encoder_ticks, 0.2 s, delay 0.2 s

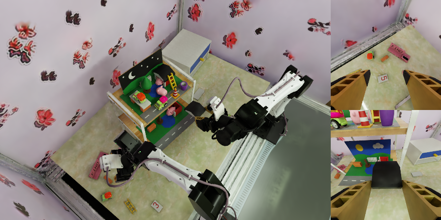R joints 73 99 92 -60 64 66, 257 6 270, 90 -10 -42, -12 -99 -3, 58. L joints -3 100 79 -38 -28 -48, 431 372 160, 47 46 -75, 78 -61 11, 69. Camera 119 448 1024, 31 -42 -86, -81 -59 0
2877,3177,3095,1371,2773,2803,58,2019,3181,2947,1619,1728,1507,69

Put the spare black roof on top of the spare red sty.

2774,3260,3124,1604,2757,2619,48,2028,3509,3265,1317,1556,1113,71
